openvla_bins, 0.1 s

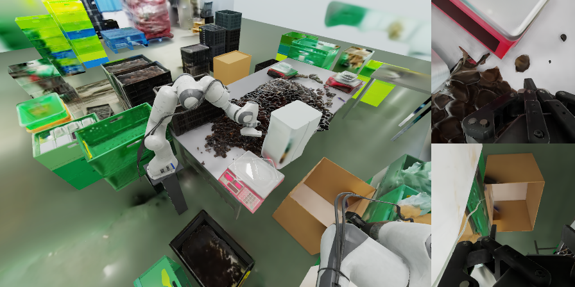R 493 297 532, 37 37 85, -60 -60 52, 87. L 230 21 1219, -3 84 55, -99 -11 11, 0. Camera 994, 0 -67 -74

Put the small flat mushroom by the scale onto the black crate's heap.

128 128 128 128 128 128 254 127 133 128 133 130 129 116
